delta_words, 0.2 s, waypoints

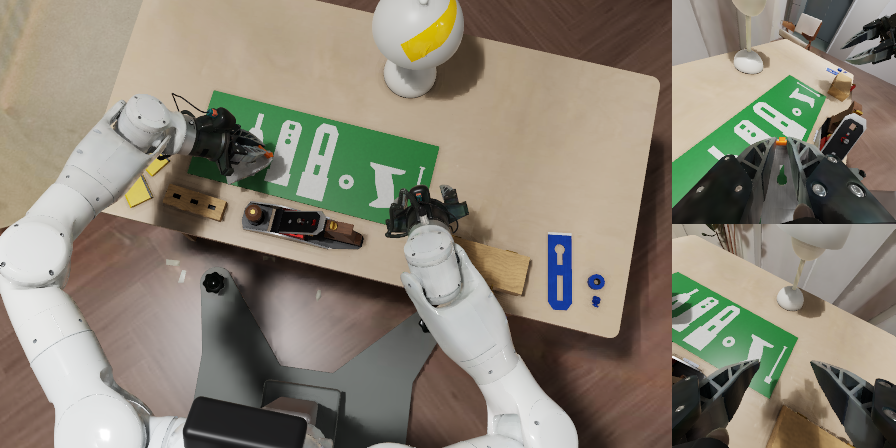R 159 1241 321, 4 73 68, 96 -22 18, 70. L -164 1283 423, 76 64 4, 27 -26 -93, 12. Camera 1413, -1 98 21, 100 1 0

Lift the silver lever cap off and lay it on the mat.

R left 14 up 7 near 7 tipnear 10 ccw 13 tipright 7 open 1 L left 8 down 17 away 28 tipnear 3 ccw 13 tipleft 10 close 12
